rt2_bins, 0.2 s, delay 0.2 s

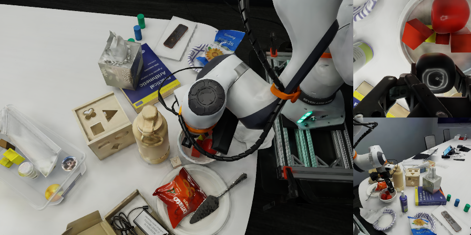R 365 134 98, 2 -25 -97, 35 91 -22, 51. Camera 398 478 848, 2 -45 -89, -100 -5 0

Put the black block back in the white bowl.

0 128 128 120 128 128 128 225
